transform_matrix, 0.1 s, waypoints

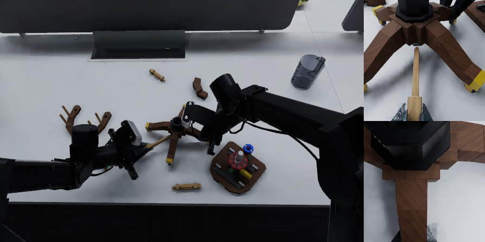R 383 -42 35, 11 45 -89, 97 -25 -1, 18. L 346 124 38, 44 -76 -47, -87 -50 0, 12. Camera 4 4 707, 54 2 -84, -1 -100 -3
right matrix: 0.227 0.967 0.112 0.383 0.856 -0.253 0.451 -0.042 0.465 -0.007 -0.885 0.035; gripper: 0.018
left matrix: 0.237 -0.866 0.440 0.346 -0.407 -0.500 -0.765 0.124 0.882 0.002 -0.471 0.038; gripper: 0.012

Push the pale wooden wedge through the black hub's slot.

right matrix: 0.224 0.969 0.107 0.383 0.859 -0.248 0.448 -0.042 0.461 -0.009 -0.887 0.035; gripper: 0.000
left matrix: 0.243 -0.864 0.440 0.348 -0.410 -0.503 -0.761 0.122 0.879 0.005 -0.477 0.038; gripper: 0.000
